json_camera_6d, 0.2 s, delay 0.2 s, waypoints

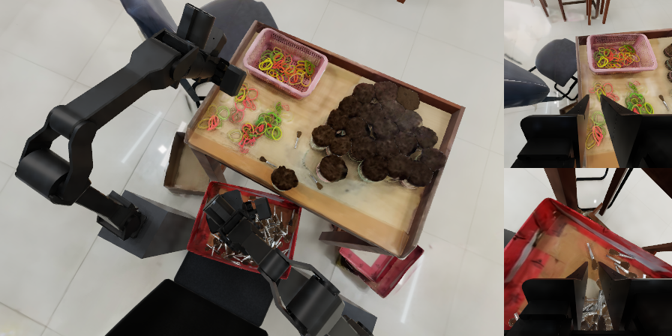R -40 127 872, -3 -18 98, 96 -27 -2, 15. L -82 -256 696, 32 -29 90, 84 53 -13, 17. Camera 921, 1 -24 -97
{"right": {"position": [-0.040, 0.127, 0.872], "rotation": [-0.268, -0.946, -0.184, 0.963, -0.270, -0.017], "gripper": 0.015}, "left": {"position": [-0.082, -0.256, 0.696], "rotation": [0.438, -0.800, -0.411, 0.841, 0.526, -0.128], "gripper": 0.017}}

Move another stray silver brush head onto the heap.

{"right": {"position": [-0.045, 0.120, 0.876], "rotation": [-0.250, -0.942, -0.222, 0.968, -0.252, -0.023], "gripper": 0.016}, "left": {"position": [-0.083, -0.256, 0.697], "rotation": [0.438, -0.800, -0.410, 0.841, 0.526, -0.126], "gripper": 0.017}}
